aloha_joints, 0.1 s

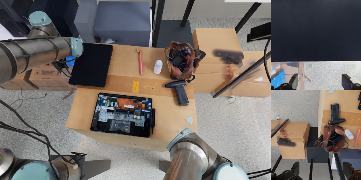R joints 45 -127 109 -95 -70 -41, 377 -365 445, 50 -2 -86, 1 100 -1, 88. L joints 86 -62 106 -135 -90 -88, 593 391 12, 0 0 -100, -99 11 0, 87. Camera 73 -8 769, 41 0 -91, 1 -100 0
[1.493, -1.076, 1.847, -2.349, -1.568, -1.542, 0.99, 0.779, -2.218, 1.909, -1.663, -1.217, -0.711, 1.00]

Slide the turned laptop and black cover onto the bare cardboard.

[1.456, -1.070, 1.873, -2.379, -1.567, -1.585, 0.98, 0.779, -2.218, 1.909, -1.663, -1.217, -0.711, 1.00]
